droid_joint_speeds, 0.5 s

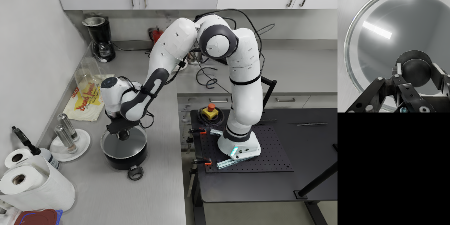R joints -18 21 16 -122 -11 142 72, 577 -17 171, 0 1 -100, 92 40 0, 46. Camera 349 607 1000, -1 -68 -73, -100 2 0

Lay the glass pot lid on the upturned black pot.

[0.02, 0.03, -0.02, 0.00, 0.00, 0.03, 0.01, 0.25]
